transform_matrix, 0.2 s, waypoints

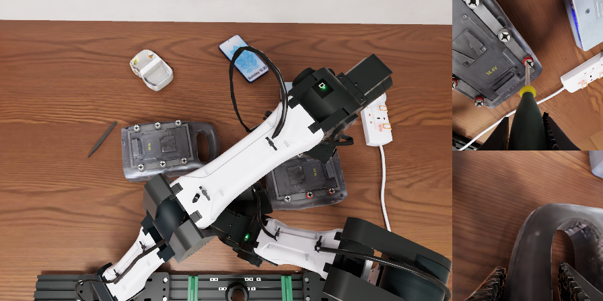R 244 -35 38, 79 -12 -61, 14 -92 36, 34. L 287 -165 214, 14 -29 -94, 84 -47 27, 20. Camera 64 34 792, 33 -1 -94, 0 -100 1
right matrix: 0.603 0.141 0.785 0.244 0.370 -0.922 -0.118 -0.035 0.707 0.361 -0.608 0.038; gripper: 0.034
left matrix: 0.522 0.841 0.145 0.287 0.834 -0.467 -0.294 -0.165 -0.180 0.274 -0.945 0.214; gripper: 0.020

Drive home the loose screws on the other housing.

right matrix: 0.604 0.140 0.785 0.244 0.368 -0.922 -0.119 -0.035 0.707 0.361 -0.608 0.038; gripper: 0.000
left matrix: 0.516 0.849 0.113 0.288 0.842 -0.479 -0.248 -0.167 -0.156 0.224 -0.962 0.186; gripper: 0.000
